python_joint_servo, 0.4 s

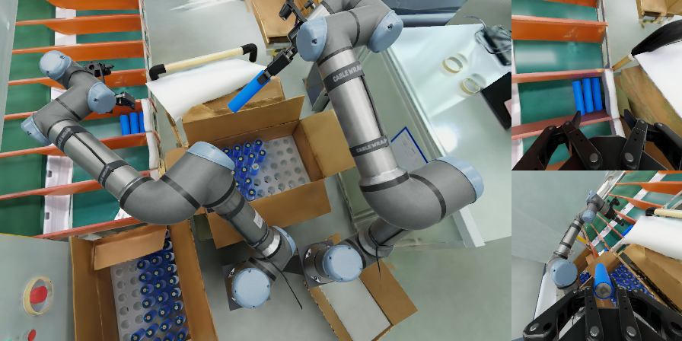R joints -78 -106 -57 -114 141 -43, 540 36 549, -23 74 -63, 70 -32 -64, 35. L joints -50 -134 -50 -86 75 44, 735 507 222, 17 -21 -96, -9 -98 19, 88. Camera 96 220 1083, 32 -18 -93, -23 -97 11
right.servo_j([-1.358, -1.845, -0.999, -1.982, 2.461, -0.757])
right.gripper.move(0.035)
left.servo_j([-0.876, -2.341, -0.872, -1.499, 1.302, 0.768])
left.gripper.move(0.088)

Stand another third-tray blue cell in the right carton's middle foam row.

right.gripper.move(0.000)
left.servo_j([-0.851, -2.542, -0.713, -1.555, 1.378, 0.673])
left.gripper.move(0.087)
